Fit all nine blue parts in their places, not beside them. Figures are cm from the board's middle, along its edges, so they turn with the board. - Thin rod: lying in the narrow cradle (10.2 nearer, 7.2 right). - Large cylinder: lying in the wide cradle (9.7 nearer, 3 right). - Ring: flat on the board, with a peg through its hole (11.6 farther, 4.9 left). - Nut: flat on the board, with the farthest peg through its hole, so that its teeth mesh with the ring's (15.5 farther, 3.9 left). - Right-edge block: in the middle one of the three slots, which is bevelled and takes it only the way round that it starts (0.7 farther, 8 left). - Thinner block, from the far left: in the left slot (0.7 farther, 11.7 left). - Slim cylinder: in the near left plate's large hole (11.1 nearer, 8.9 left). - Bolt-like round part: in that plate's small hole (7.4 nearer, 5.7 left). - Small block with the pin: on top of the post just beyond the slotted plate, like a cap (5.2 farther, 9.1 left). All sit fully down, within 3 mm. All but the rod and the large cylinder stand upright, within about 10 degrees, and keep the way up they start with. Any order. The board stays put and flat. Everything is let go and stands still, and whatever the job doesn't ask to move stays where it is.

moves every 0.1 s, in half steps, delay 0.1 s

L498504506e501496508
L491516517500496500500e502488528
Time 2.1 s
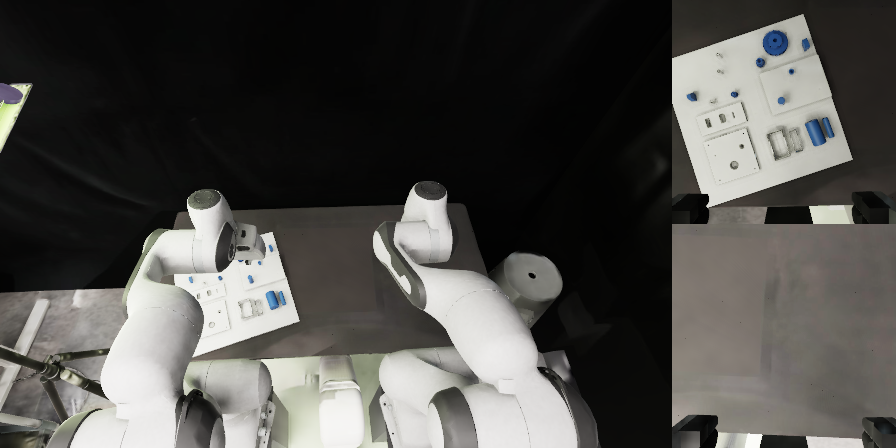C555 R552726380501600501600499508078e558642264 L428726374497600501600503501078e434642258

L477534539500492500500e504476560
L462560562498488500500e503464604
L445592581496482500500e500454650
L432620594494478500500e493454692
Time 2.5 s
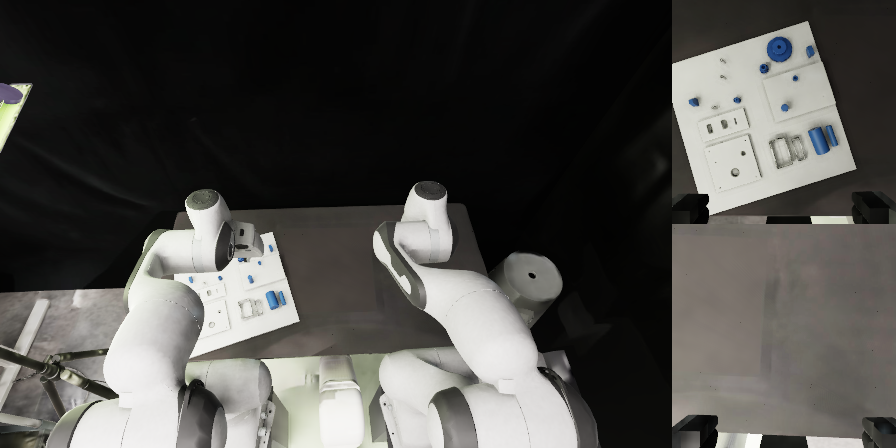C555 R552726380501600501600499508078e558642264 L425729378497600504600503503078e434640263

L419646601492476499500e481462723
L413668598492474497500e466480742
L410684590492474497500e451500749
L411694576492474497500e440524745
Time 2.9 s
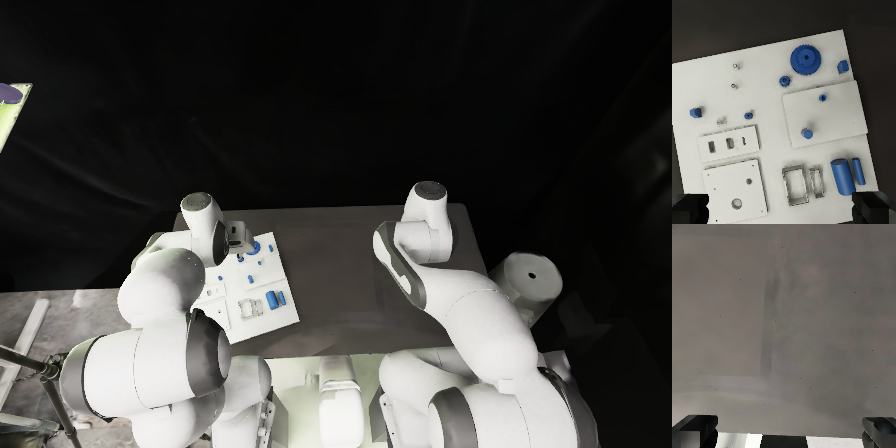C555 R552726380501600501600499508078e558642264 L414746389498600503599502515078e433635287

L414694560492474497500e433544730
L421686545494476498500e430558704
L432668532496480498500e430566672
L448638523496484498500e439562636
